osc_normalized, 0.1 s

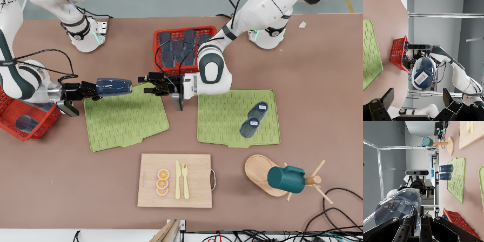R 459 -269 256, 0 100 3, -1 3 -100, 9. L 451 -125 284, -1 -100 -4, 3 -5 100, 90. Camera 891 64 1040, -35 -3 -93, 0 100 -3

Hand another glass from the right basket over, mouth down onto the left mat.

[0.000, 0.000, 0.000, 0.000, 0.000, 0.000, 0.99, 0.000, 0.000, 0.000, 0.000, 0.000, 0.000, -1.00]
